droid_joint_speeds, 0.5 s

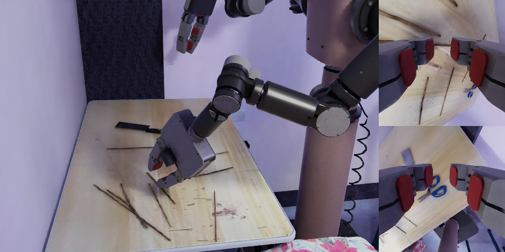R joints -23 117 -86 104 -43 -147 -157, 430 -420 260, 32 -2 -95, -67 -72 -21, 37. L joints -124 -103 101 -73 -25 79 -48, 578 134 41, 32 -58 -74, 36 -65 67, 37. Camera 632 1169 659, -13 -90 -41, -99 14 0

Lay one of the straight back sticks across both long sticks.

[0.00, 0.00, 0.00, 0.00, 0.00, 0.00, 0.00, 0.67, 0.02, 0.03, -0.01, 0.08, -0.03, -0.09, 0.06, 0.67]
